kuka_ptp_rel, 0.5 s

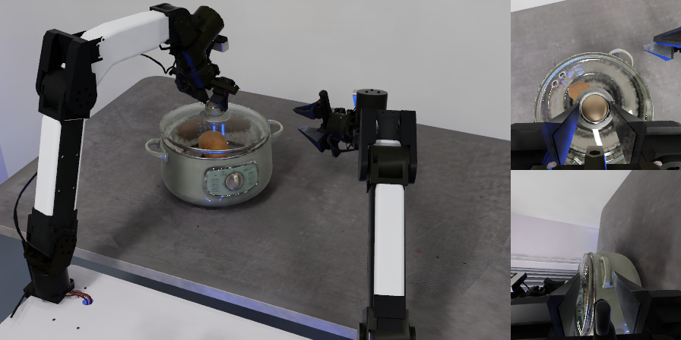R joints 19 137 103 22 -55 67, 538 24 150, 27 95 -16, 15 -20 -97, 45. L joints -15 107 104 -59 -1 -1, 444 183 201, 44 -11 -89, -25 -97 0, 46. Camera -674 -375 847, 77 32 -55, 38 -92 0

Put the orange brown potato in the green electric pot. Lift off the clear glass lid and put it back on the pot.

R: PTP_REL {A1 -0.59, A2 4.21, A3 -2.63, A4 14.51, A5 -0.46, A6 11.89}
R: GRIP(44.2)
L: PTP_REL {A1 -0.04, A2 -0.04, A3 -0.10, A4 0.02, A5 -0.09, A6 0.26}
L: GRIP(0.0)
